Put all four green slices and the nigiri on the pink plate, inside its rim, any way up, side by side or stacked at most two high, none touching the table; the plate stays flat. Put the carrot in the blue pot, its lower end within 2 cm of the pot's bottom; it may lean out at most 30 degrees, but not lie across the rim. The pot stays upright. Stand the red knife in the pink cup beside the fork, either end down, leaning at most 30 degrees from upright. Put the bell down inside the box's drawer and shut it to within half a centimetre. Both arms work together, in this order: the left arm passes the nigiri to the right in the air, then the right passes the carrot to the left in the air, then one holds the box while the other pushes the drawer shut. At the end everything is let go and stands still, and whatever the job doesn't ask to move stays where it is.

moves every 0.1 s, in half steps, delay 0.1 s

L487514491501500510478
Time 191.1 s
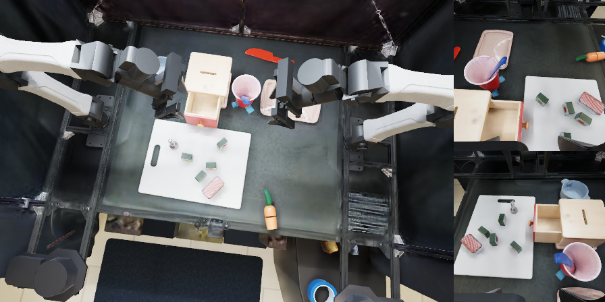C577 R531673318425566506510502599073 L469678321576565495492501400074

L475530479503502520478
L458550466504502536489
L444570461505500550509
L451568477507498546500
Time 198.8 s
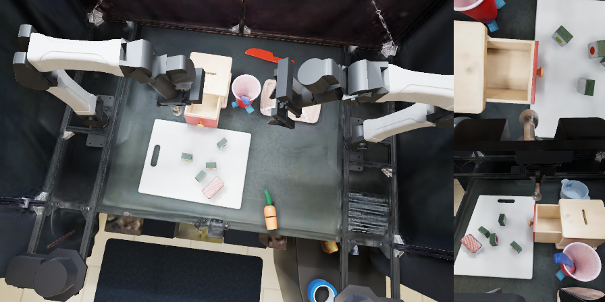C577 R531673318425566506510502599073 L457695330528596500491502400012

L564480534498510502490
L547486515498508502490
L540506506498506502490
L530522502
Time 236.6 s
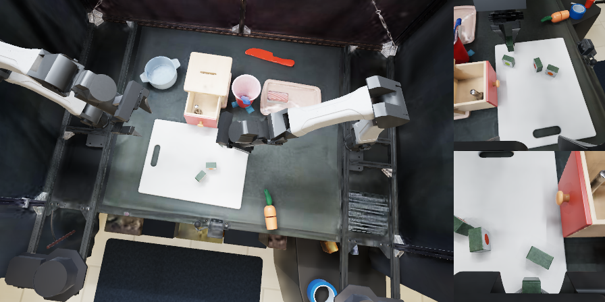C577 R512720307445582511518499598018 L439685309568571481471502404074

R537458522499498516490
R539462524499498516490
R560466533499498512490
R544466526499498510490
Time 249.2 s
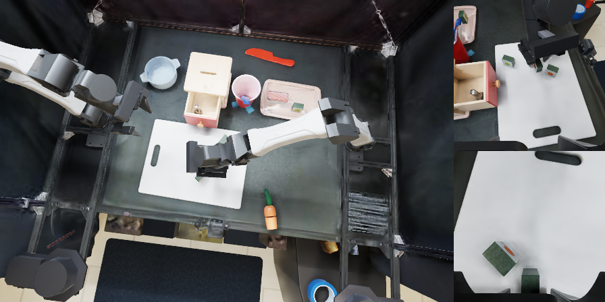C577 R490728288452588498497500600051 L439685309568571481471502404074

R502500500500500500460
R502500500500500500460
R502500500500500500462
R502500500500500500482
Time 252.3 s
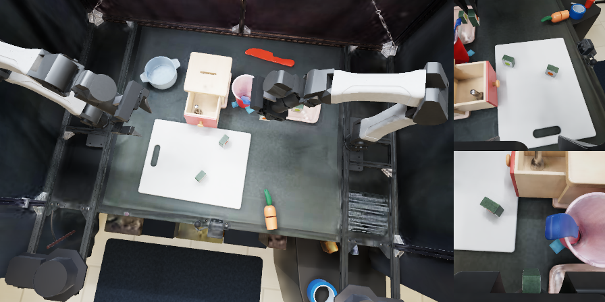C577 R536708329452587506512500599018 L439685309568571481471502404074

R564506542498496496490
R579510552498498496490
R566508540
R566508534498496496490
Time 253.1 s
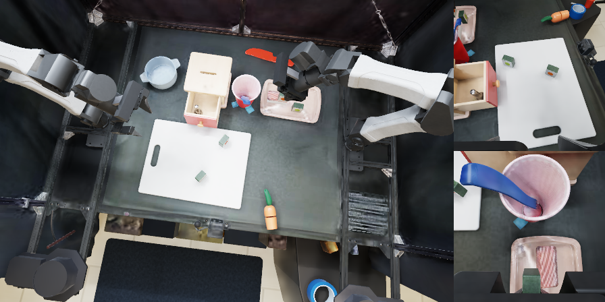C577 R554709348452587509519500598017 L439685309568571481471502404074

R566518530496494496490
R576522540496496496490
R562516531498496496490
R551532519498492498490
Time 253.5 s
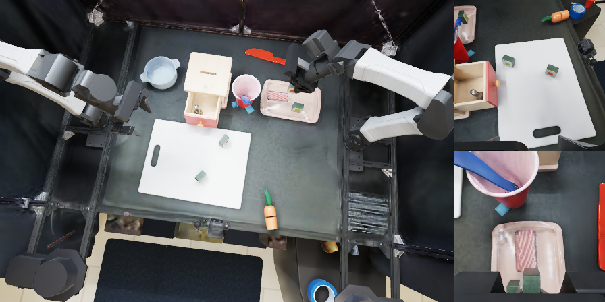C577 R562711354453588510521500598017 L439685309568571481471502404074

R545546513496492498490
R537544508494494500490
R523546509
R504548504500494502490
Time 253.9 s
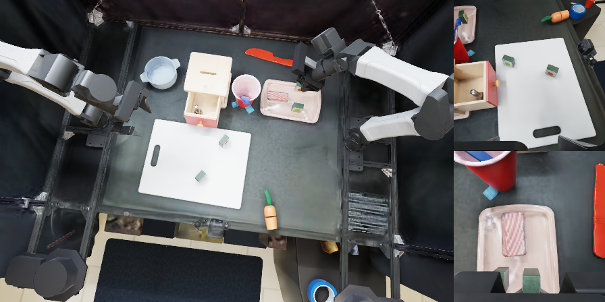C577 R568716357454588508520502598017 L439685309568571481471502404074

R502552500500494502490
R502548502
R500538504
R500528506
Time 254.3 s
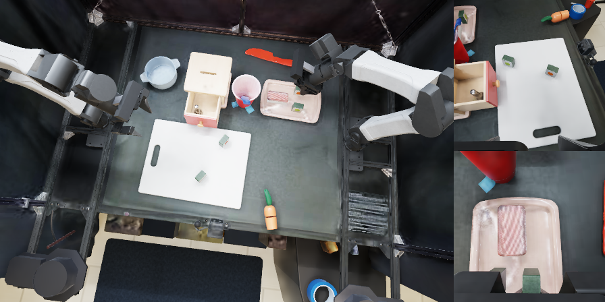C577 R569723357454589507519502598017 L439685309568571481471502404074

R502524504
R504524502
R504526500
R506528498
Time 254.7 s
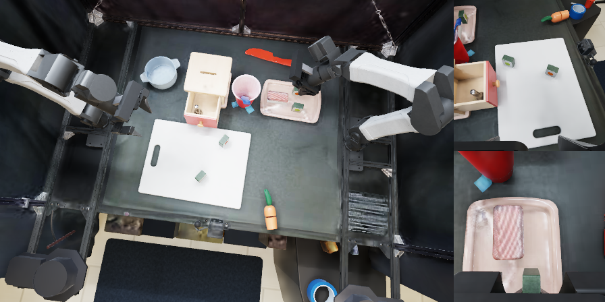C577 R568726358453588508518501598017 L439685309568571481471502404074

R506528498
R506522498
R506514498
R506510498
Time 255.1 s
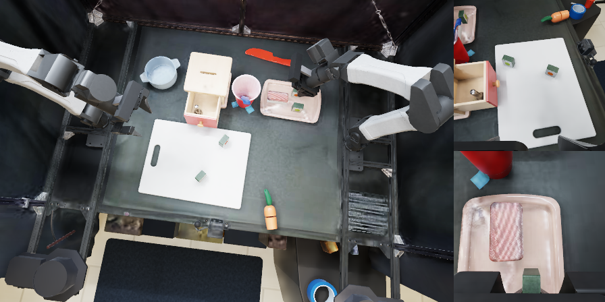C577 R568728358453588508518501598017 L439685309568571481471502404074

R508510496
R508510496
R510510493
R508508494
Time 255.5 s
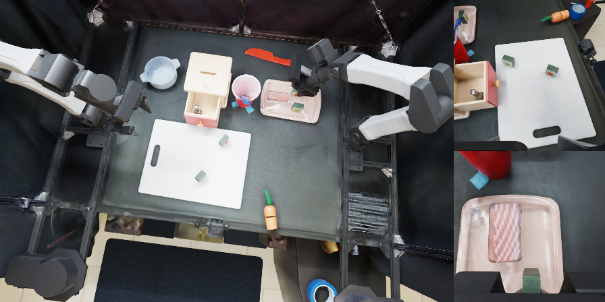C577 R568729358453588508518501598017 L439685309568571481471502404074

R506506496
hold
hold
hold
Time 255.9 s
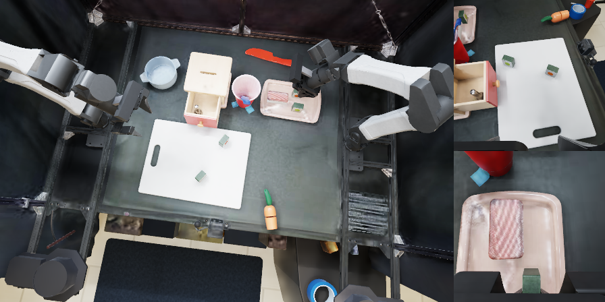C577 R569729357453588507518502598017 L439685309568571481471502404074

hold
R500500500500500500520
R500500500500500500520
R500500500500500500520
hold
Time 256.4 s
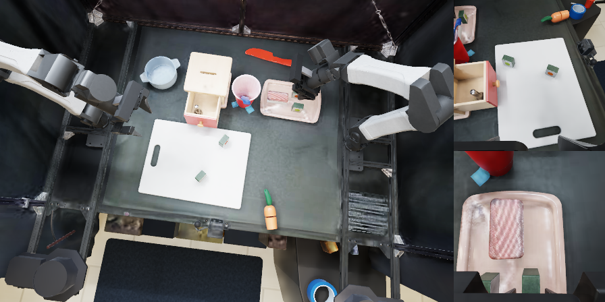C577 R569729357453588507517502598039 L439685309568571481471502404074

hold
hold
hold
R504470500
R508438498
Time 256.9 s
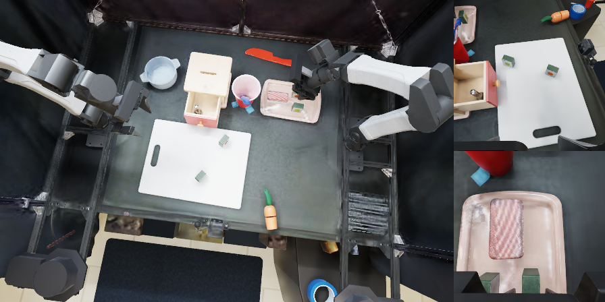C577 R569729357453588507517502598038 L439685309568571481471502404074

R507410490500498500500
R499386488502494504500
R486406461502486504500
R478440429498480500500
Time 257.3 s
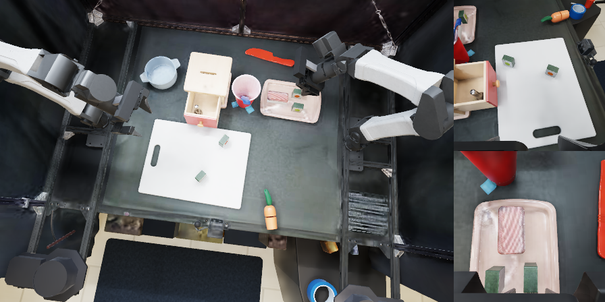C577 R569718357452587508517501599038 L439685309568571481471502404074

R482470423494482496500
R474482423494484496514
R468486430496486498514
R458486424498484500507
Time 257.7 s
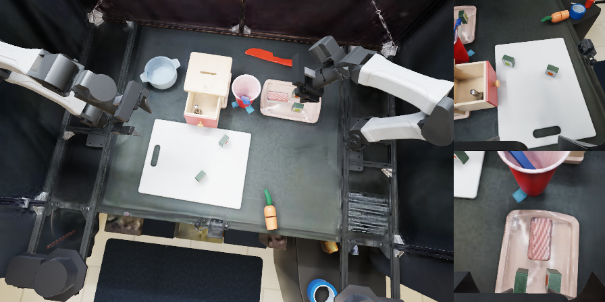C577 R564714347451587500504502600049 L439685309568571481471502404074

R469488442500490500500
R467488450500492500500
R457488450502492502500
R445488443504488504500
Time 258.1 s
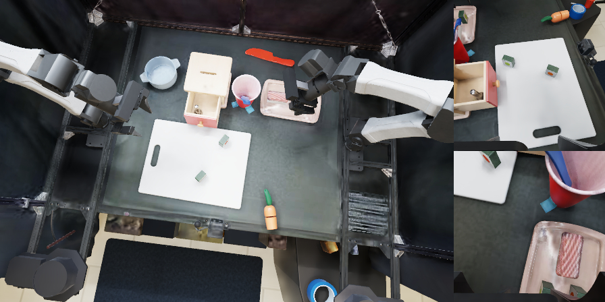C577 R558713335452588492492505600051 L439685309568571481471502404074

R449488457504492504500
R444484463504494506500
R434480464504492508500
R419476454505488510500
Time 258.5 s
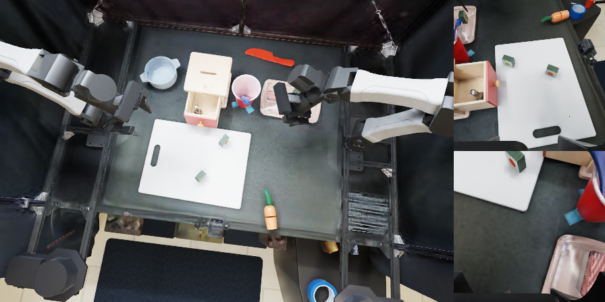C577 R552715326455588487483505598051 L439685309568571481471502404074

R432476464505490510500
R430476464503492510500
R428476460503490510500
R417476451503486510500
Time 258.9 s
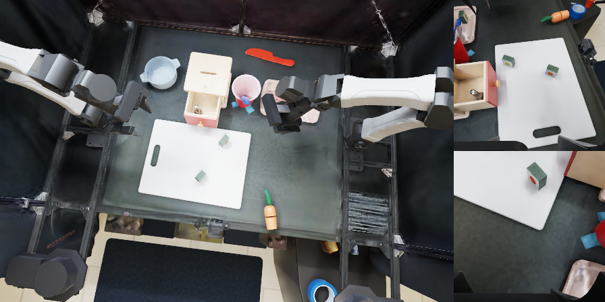C577 R544714320455588484475505597051 L439685309568571481471502404074

R430478460503488510500
R430478462503490510500
R428478458503488510500
R415478449503484510500
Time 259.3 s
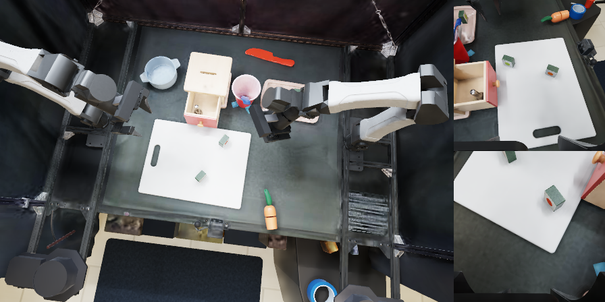C577 R535714313456587479467505594051 L439685309568571481471502404074

R429478456503486510500
R430478458501488510500
R427478456501486510500
R417480445500482508500
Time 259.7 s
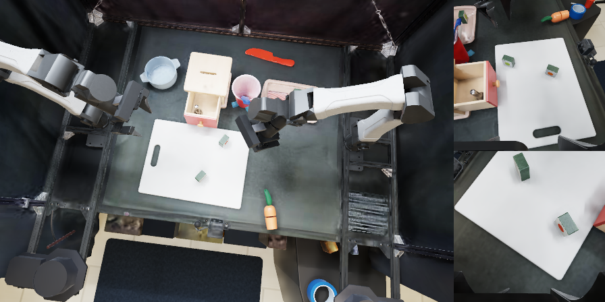C577 R524713306456586475458505591051 L439685309568571481471502404074

R435482452500484508500
R435482454500482506500
R433482454500480506500
R419482444498478506500
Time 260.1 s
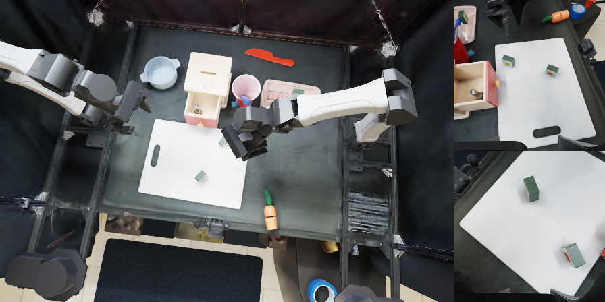C577 R515713300457586472451504587051 L439685309568571481471502404074

R441486451498480504500
R447488453498480502500
R445488455500478500500
R429488450500476500500
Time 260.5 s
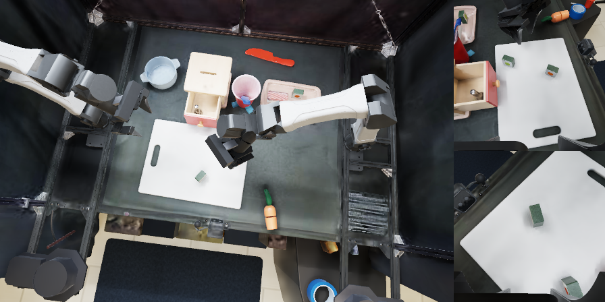C577 R502712293457584467443503582051 L439685309568571481471502404074

R447490457500480500500
R454494459500478498500
R458496464500478496500
R448496465500478498500
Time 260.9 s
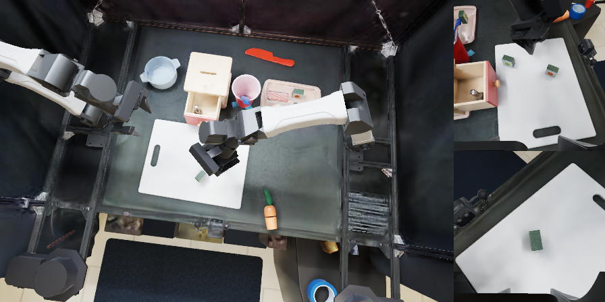C577 R492712289459583463436502577051 L439685309568571481471502404074

R456500466500480498500
R484500473500486496500
R497508474500488496500
R501512476500490496500
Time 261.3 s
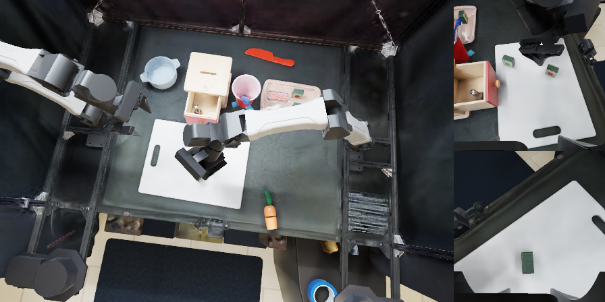C577 R483712286461583460431502572051 L439685309568571481471502404074

R493516476500492496500
R489516477500492498500
R489514477500492498500
R491510478500492500500
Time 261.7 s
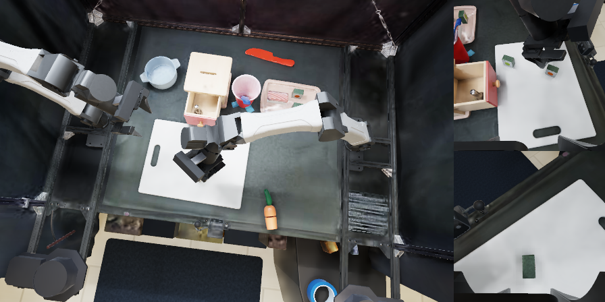C577 R482715285463583459429503570051 L439685309568571481471502404074

R489506479500494500500
R491506476500494500500
R493502478
R497500480
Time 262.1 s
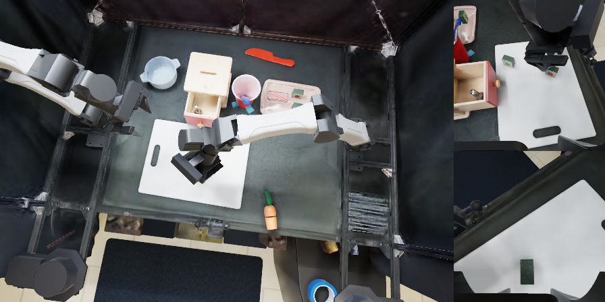C577 R480717284464583459428503569051 L439685309568571481471502404074

R501498482
R499494484
R501496484
R501496484
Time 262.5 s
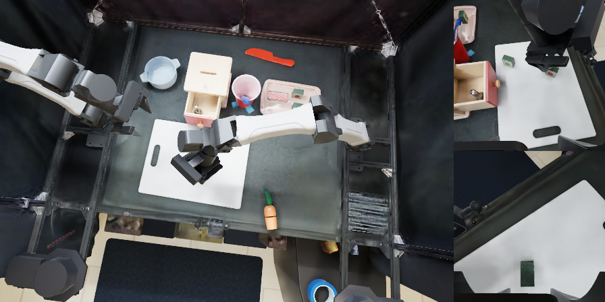C577 R480718284464583458427503569051 L439685309568571481471502404074

R501496486
R501498490
hold
hold
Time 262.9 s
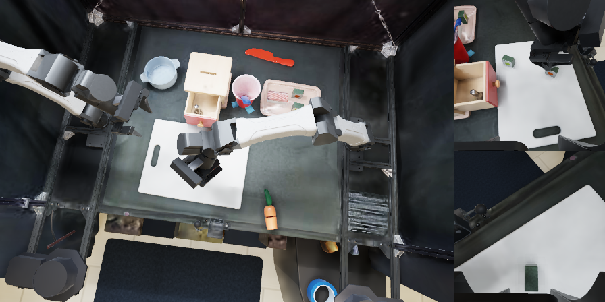C577 R480717281464583458426503567051 L439685309568571481471502404074

R500502504
R498502504
hold
hold
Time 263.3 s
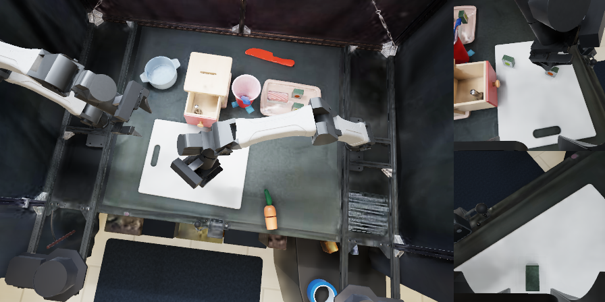C577 R480717281465584458426503567051 L439685309568571481471502404074

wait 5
R496518496
R492532494
R488542495
R488548495
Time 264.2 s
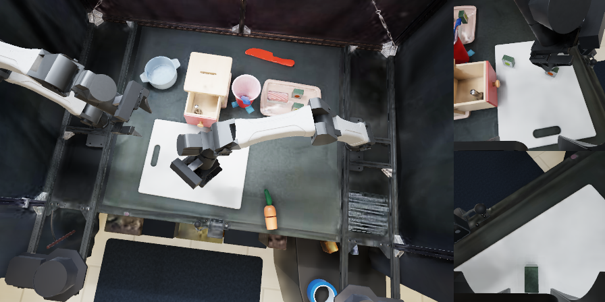C577 R479719281464583458426503567051 L439685309568571481471502404074

R492546494
R496540494
R496534494
R496532492
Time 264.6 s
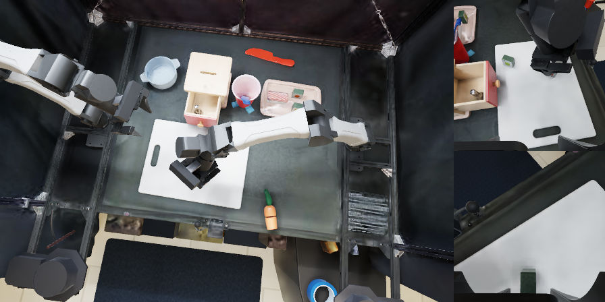C577 R478723281465584458426503567051 L439685309568571481471502404074

R496534492
R500536492
R502534492
R504528492
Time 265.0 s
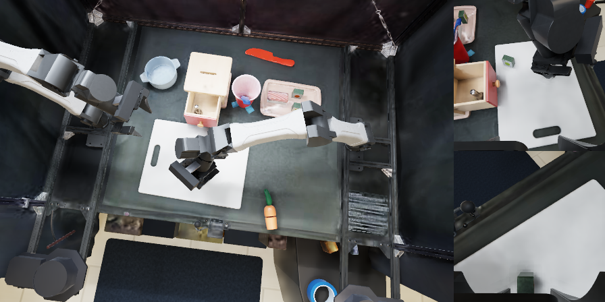C577 R477726281464583458426503567051 L439685309568571481471502404074

R502520492
R504516494
R504516496
R504516496
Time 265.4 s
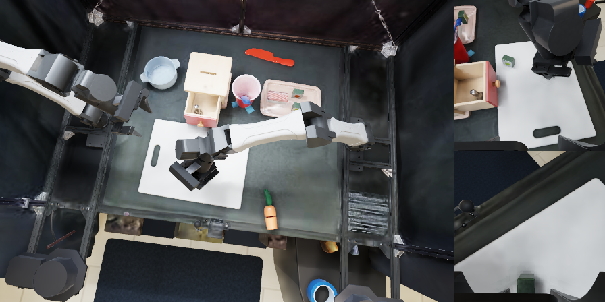C577 R477727281464583457426502567051 L439685309568571481471502404074

R504514496
R502508496
R500504498
hold
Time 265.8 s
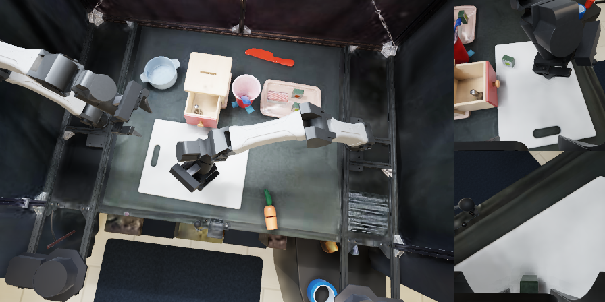C577 R478728280465583457426503567051 L439685309568571481471502404074

R500502504
R500502504
hold
hold
R500500502500500500460
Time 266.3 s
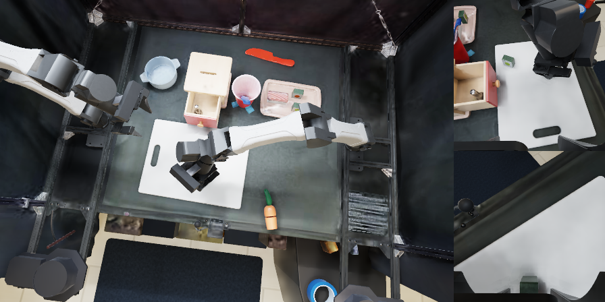C577 R477728280465583458426503567051 L439685309568571481471502404074

R500500502500500500460
R500500502500500500462
R500500502500500500482
R500500502500500500483
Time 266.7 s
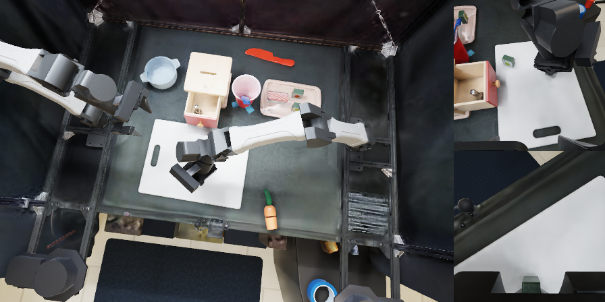C577 R477728280465583458426503567017 L439685309568571481471502404074

R502500502500500500483
R502472502
R504444502
R517420513500506500490
R527402522500512502490
R550410539500518502490
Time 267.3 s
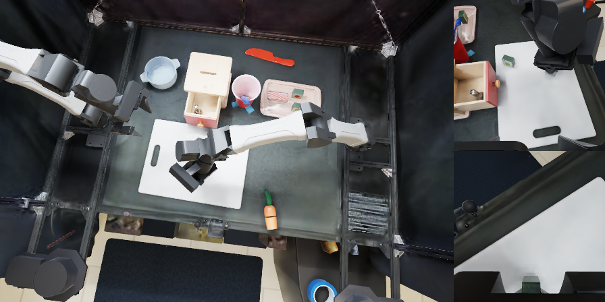C577 R479726280466584458427504568017 L439685309568571481471502404074

R567410552500522504490
R564412561498524508490
R550420563499526516490
R544432562499526518490
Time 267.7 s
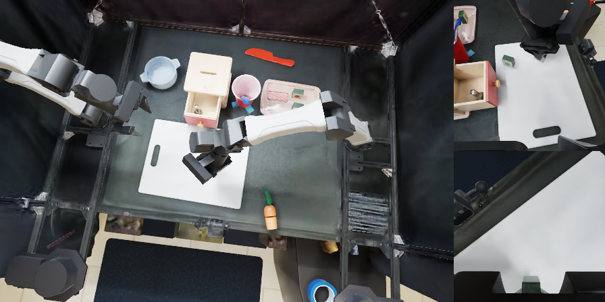C577 R493719288466587463435507575017 L439685309568571481471502404074

R547440559499524516490
R526444543499518516490
R524444543499518518490
R531446546499520518490
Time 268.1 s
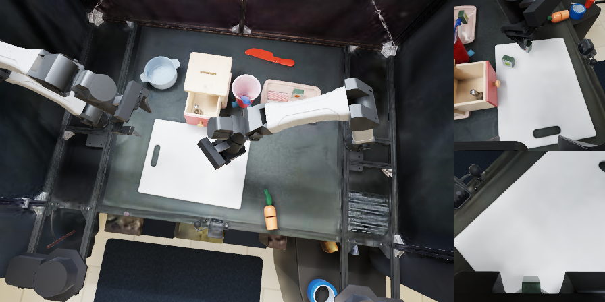C577 R502717295463587467442506581017 L439685309568571481471502404074

R549450555499522514490
R533450546499518514490
R531450546501518516490
R535454546501518516490
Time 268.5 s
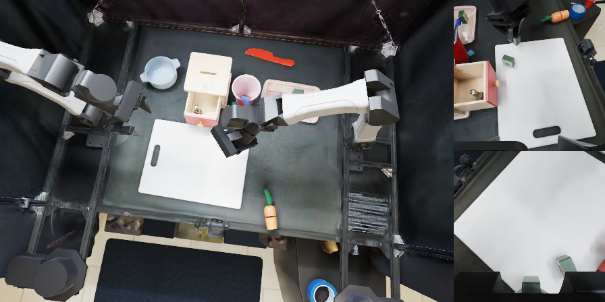C577 R511715303458586471450505587017 L439685309568571481471502404074

R555460553501522512490
R539460546501518512490
R537458546501518514490
R541462548501518514490
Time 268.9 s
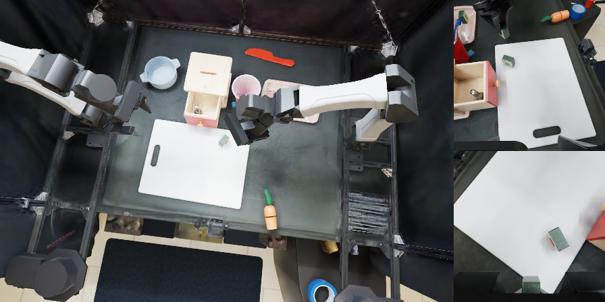C577 R519714309456586475458505591017 L439685309568571481471502404074

R557466555501520512490
R543466544501516510490
R541466544501516510490
R547470543501516510490
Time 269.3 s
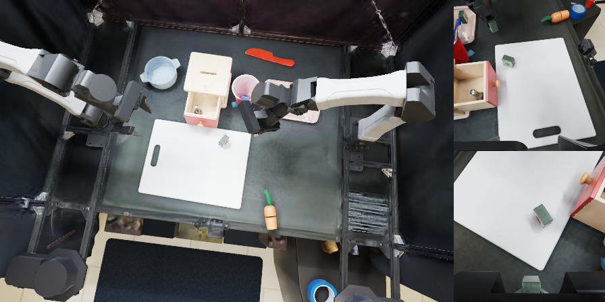C577 R527713317452585480467504594017 L439685309568571481471502404074

R567476554500520508490
R550474541500516508490
R548474539500514508490
R554478539500512506490
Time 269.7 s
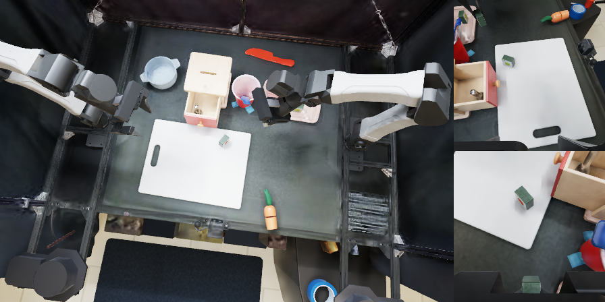C577 R536712324449585486477503597017 L439685309568571481471502404074

R571484548500516504490
R556482537500512504490
R554482531500508504490
R558486533500508504490
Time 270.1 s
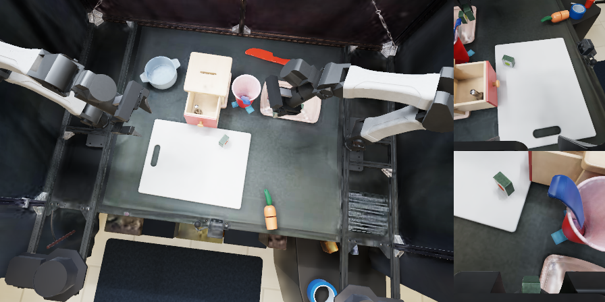C577 R545712332447585492488502599017 L439685309568571481471502404074

R572488542498512504490
R560486531500510504490
R556486527500506504490
R558490529500506504490
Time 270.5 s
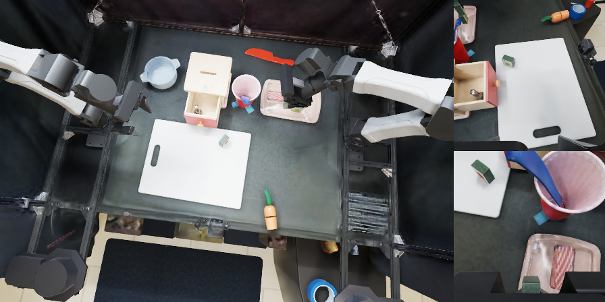C577 R554712340447585497498502600017 L439685309568571481471502404074

R570494538498512504490
R556492529500508504490
R553494525500506504490
R554496527500506506490
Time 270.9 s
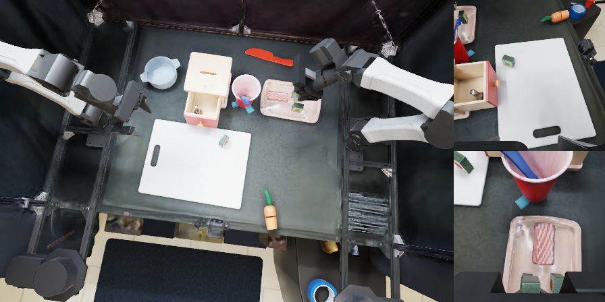C577 R564713347447585502508503600017 L439685309568571481471502404074

R566500536500510506490
R549496525502506504490
R539510518502502506490
R533524516502502506490
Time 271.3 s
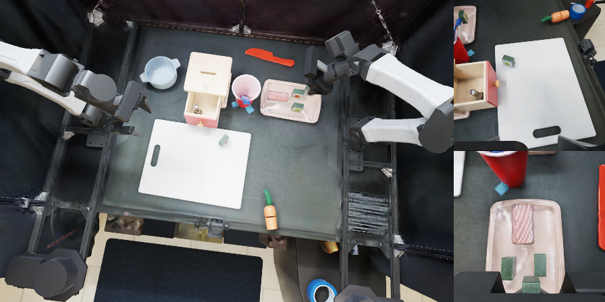C577 R574714353448585506517503599017 L439685309568571481471502404074

R527522513502502506490
R511526513506498506490
R493526512509494510490
R491530511509494510490
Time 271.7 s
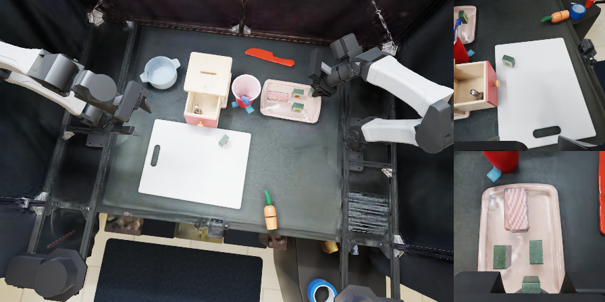C577 R579721354449586506520505598017 L439685309568571481471502404074

R491526511506496508490
R489514517509496510490
R487504519511498509490
R489502517511498509490
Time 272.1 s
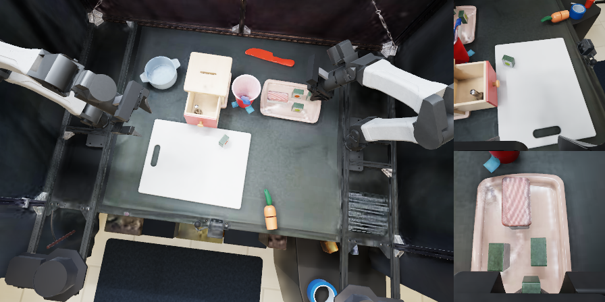C577 R579727353449586505519506598017 L439685309568571481471502404074

R491502513508498508490
R491504511506498508490
R491506511506498508490
R493506510506498506490
